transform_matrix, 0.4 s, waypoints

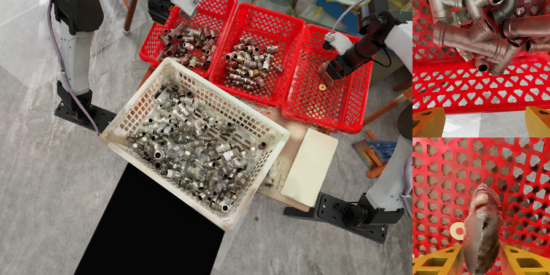R 427 -268 69, 7 10 -99, 85 -52 0, 26. L 381 307 135, -1 14 -99, -100 3 1, 59. Camera -127 -21 769, 26 9 -96, 36 -93 1
right matrix: 0.520 0.851 0.065 0.427 0.845 -0.524 0.104 -0.268 0.123 0.001 -0.992 0.069; gripper: 0.026
left matrix: -0.035 -0.999 -0.006 0.381 -0.989 0.034 0.144 0.307 -0.144 0.011 -0.990 0.135; gripper: 0.059

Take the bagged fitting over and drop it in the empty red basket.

right matrix: 0.556 0.827 0.081 0.436 0.827 -0.560 0.039 -0.279 0.078 0.045 -0.996 0.055; gripper: 0.000
left matrix: -0.036 -0.999 -0.001 0.382 -0.989 0.036 0.142 0.306 -0.141 0.006 -0.990 0.137; gripper: 0.060
